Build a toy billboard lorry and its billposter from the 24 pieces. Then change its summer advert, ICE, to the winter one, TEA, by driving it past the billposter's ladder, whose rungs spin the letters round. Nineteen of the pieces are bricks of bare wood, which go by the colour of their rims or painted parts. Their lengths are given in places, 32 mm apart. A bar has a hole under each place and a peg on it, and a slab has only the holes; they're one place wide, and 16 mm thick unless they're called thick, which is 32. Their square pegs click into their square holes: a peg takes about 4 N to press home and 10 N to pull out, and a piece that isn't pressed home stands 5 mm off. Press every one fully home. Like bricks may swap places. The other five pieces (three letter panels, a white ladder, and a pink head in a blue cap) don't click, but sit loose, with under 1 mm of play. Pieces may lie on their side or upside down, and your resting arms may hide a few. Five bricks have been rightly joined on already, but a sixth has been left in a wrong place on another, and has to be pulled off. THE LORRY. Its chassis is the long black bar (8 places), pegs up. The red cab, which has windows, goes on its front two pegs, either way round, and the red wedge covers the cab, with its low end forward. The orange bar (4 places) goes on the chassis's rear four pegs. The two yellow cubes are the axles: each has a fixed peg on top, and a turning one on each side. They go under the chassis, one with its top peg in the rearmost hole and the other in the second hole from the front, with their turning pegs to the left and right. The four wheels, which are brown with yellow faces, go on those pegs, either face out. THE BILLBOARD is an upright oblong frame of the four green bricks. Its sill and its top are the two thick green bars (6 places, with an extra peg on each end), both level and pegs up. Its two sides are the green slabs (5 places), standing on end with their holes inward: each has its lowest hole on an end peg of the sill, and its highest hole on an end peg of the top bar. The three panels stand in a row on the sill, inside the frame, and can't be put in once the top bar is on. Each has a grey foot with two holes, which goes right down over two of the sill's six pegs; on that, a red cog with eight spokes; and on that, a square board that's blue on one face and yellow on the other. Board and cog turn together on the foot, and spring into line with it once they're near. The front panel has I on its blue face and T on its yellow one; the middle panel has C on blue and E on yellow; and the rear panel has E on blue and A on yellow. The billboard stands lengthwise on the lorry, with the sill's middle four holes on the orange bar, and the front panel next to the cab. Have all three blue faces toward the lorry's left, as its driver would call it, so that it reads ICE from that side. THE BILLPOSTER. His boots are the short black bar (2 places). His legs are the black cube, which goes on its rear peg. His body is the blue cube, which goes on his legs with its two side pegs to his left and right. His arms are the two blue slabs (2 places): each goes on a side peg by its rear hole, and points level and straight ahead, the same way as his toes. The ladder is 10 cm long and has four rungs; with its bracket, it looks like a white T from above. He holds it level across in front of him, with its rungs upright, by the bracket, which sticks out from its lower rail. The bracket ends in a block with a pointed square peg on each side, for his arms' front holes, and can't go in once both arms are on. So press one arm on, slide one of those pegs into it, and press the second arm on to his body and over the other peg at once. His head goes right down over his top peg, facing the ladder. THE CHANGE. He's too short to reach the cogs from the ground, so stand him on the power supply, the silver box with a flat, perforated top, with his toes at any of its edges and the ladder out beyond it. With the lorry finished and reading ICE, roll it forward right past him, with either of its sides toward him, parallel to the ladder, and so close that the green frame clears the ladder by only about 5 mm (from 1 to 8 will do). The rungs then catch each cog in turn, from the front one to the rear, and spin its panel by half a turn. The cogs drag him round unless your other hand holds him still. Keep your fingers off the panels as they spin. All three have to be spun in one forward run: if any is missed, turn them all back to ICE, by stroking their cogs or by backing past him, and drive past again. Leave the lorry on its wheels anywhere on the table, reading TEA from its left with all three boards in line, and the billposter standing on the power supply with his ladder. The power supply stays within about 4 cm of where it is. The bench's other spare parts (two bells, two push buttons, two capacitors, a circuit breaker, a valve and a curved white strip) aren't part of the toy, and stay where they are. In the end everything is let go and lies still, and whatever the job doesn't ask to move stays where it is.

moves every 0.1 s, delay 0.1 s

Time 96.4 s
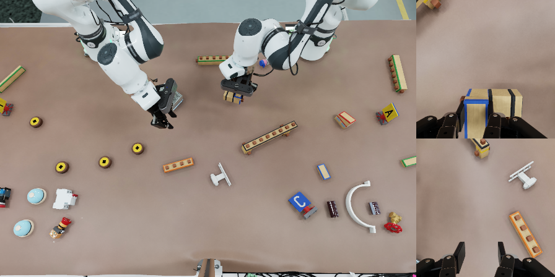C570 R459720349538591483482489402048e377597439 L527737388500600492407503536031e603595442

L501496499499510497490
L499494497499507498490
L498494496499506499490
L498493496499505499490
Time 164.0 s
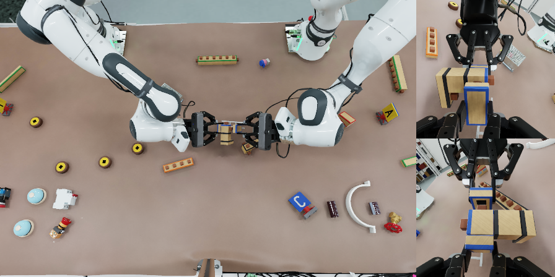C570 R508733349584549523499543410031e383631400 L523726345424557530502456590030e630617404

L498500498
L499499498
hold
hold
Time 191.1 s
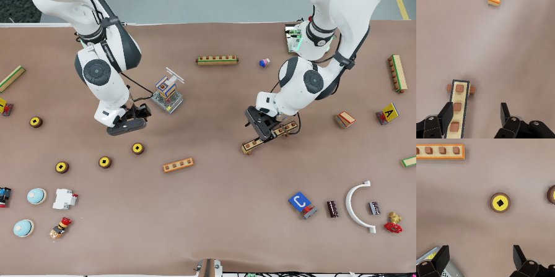C570 R421724348498600504404500472086e374597437 L538735342466594493451489586066e612602423

R488528477498505500500 L518501490495505490500
R489529475497506500500 L520501488494505489500
R490524479498505500500 L516500490496503492500
R491521482498504500500 L510498494498501495500
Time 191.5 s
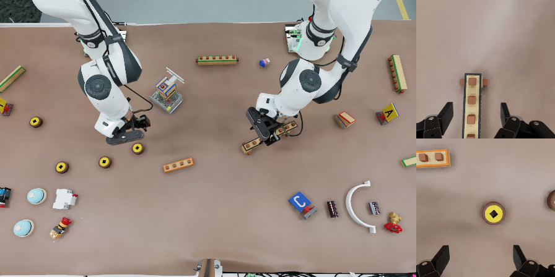C570 R419733343499600503403499476086e377601431 L542736339474596490456498590066e611602423

R493517484498504499500 L506497497499499497500
R493513485498503499500 L504497499
R493510487498503499500 L504497500
R493507488498503500500 L504497500
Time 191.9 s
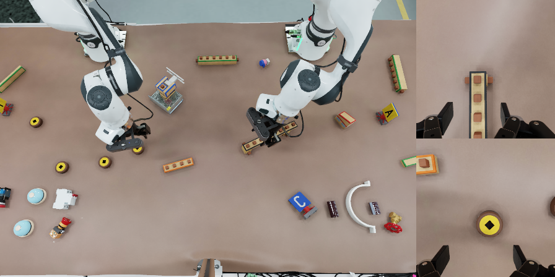C570 R417741339500600502402500480086e379604425 L543736338476596488458500591066e611602423

R494505489 L504497500
R495503491 L504498501
R495502491 L503499502
R494502491499502500500 L502500502
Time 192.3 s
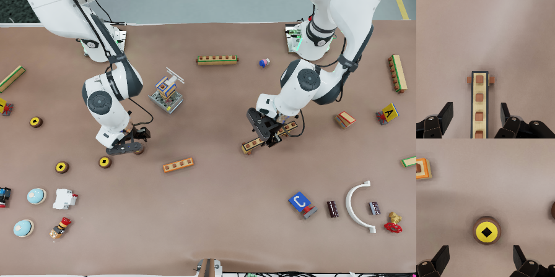C570 R417744337500600502402500482086e379606423 L544735338476596487457501590066e611601423

R494502491 L502501503
R494500492 L502501503
R495498494 L501500502
R495495495 L501500502
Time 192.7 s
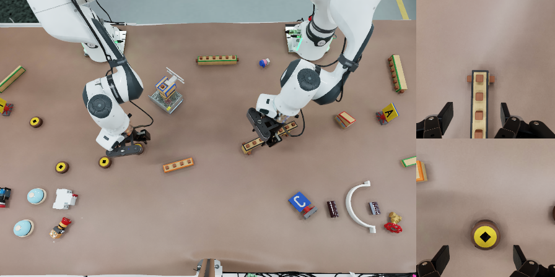C570 R417747336500600502401501483086e380607421 L544735338477597488456501590066e611601423

R496494496
R496493496
R495493496
R496494497
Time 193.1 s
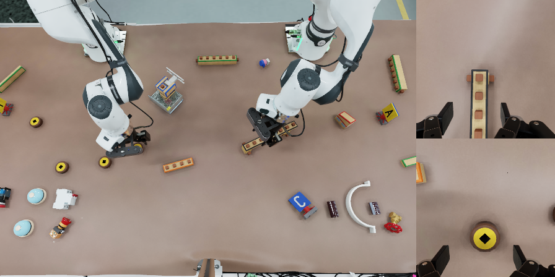C570 R416747335500600502401501483086e380608421 L544735338477597488456501590066e611601424

R497495499
R498495501
R499496502
R500496503
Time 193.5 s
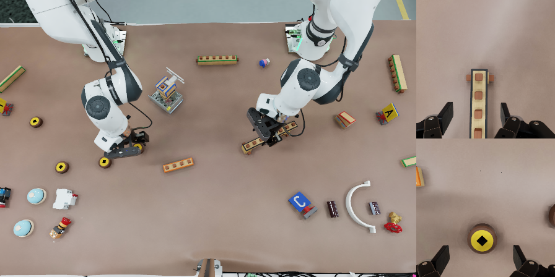C570 R415746334500600501401500484086e380608421 L544735338477597488456501590066e611601424

R499497503
R499498504
R499499504
R498500505
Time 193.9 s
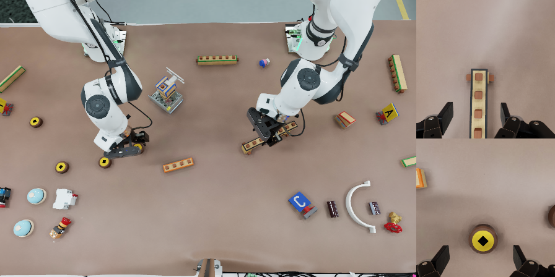C570 R416745334500600500401500484086e380607421 L544735338477597488456501590066e611601424

R498501504
R497501504
R498500502
hold
